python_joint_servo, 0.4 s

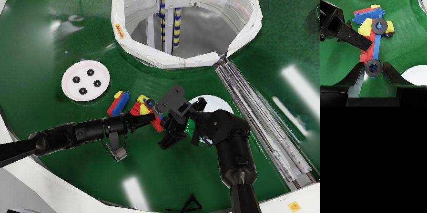R joints 16 105 -87 35 57 -60, 394 -63 165, 25 56 -79, 90 -43 -2, 27. L joints -26 110 -53 47 -50 73, 403 -18 130, 52 -84 -15, -8 -22 97, 31. Camera 168 -115 748, 41 13 -90, 27 -96 -1
right.servo_j([0.285, 1.828, -1.526, 0.610, 1.002, -1.050])
right.gripper.move(0.027)
left.servo_j([-0.451, 1.915, -0.926, 0.815, -0.873, 1.276])
left.gripper.move(0.031)

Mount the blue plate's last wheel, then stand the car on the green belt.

right.servo_j([0.288, 1.845, -1.523, 0.615, 0.999, -1.050])
right.gripper.move(0.000)
left.gripper.move(0.000)
